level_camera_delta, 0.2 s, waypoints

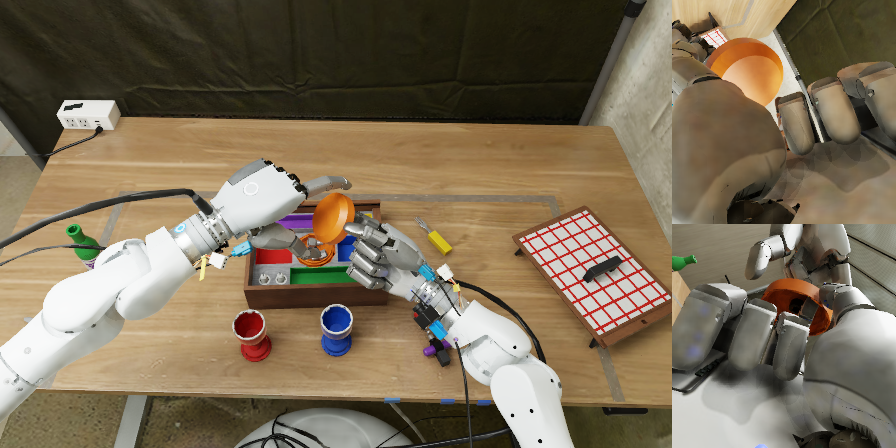R 13 566 420, -78 -61 -10, 50 -53 -68, 3, tips -56 -159 221, -54 -169 222, -31 -147 129, -10 -149 125, 9 -156 118. L -20 590 446, 51 77 38, 39 -60 70, 95, tips -64 112 217, -67 226 217, -20 149 122, 1 151 118, 20 157 110. Camera 889, 0 80 59, 100 0 0

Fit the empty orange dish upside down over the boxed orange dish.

R500500500500500500497i500500500l500500500 L500500501500500500497t500500500m500500500
